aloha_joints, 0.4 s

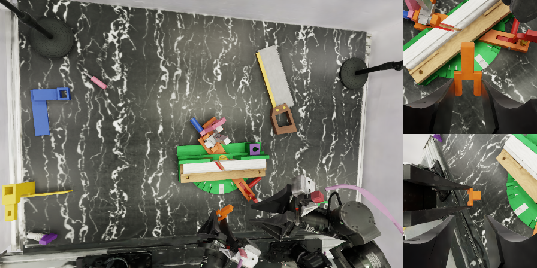R joints 22 73 53 -17 -52 16, 233 -55 207, 14 91 -38, 63 -38 -67, 37. L joints -69 71 45 -12 -31 -15, 197 21 146, 73 -44 -53, -57 -82 -10, 31. Camera 458 179 723, -6 -18 -98, 2 -98 18
[-1.196, 1.248, 0.792, -0.213, -0.549, -0.254, 0.34, 0.390, 1.278, 0.921, -0.298, -0.909, 0.275, 0.41]

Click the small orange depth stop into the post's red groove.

[-1.221, 1.199, 0.757, -0.080, -0.597, -0.159, 0.00, 0.390, 1.278, 0.920, -0.292, -0.926, 0.273, 0.40]
